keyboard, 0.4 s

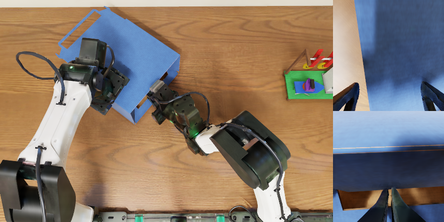R -57 830 337, -71 30 64, 67 0 75, 5. L -148 757 310, 17 95 25, 57 -30 76, 73. Camera 883, 0 95 32, 100 0 0

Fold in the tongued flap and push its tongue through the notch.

R> d30 r3 s24 l1 x1 L> x1
